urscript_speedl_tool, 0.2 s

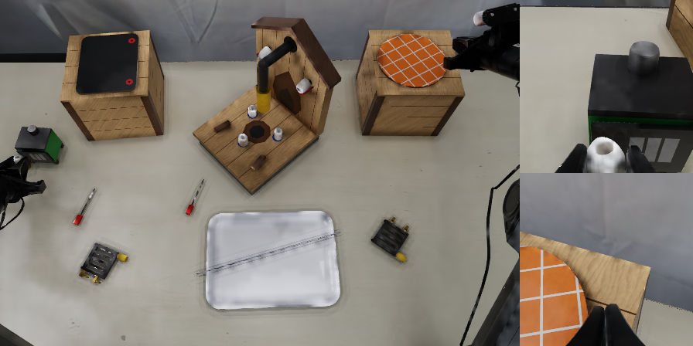R 393 656 614, -30 53 79, 94 0 35, 0. L -509 792 420, 4 42 91, 100 0 -4, 18. Camera 852, -1 89 45, 100 1 0

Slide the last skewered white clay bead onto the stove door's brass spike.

speedl(in_tool([0.000, 0.000, 0.000, 0.00, 0.00, 0.00]), a=5) # right
rq_move(255) # right
speedl(in_tool([-0.036, 0.000, 0.014, 0.00, 0.00, 0.00]), a=5) # left
rq_move(218) # left
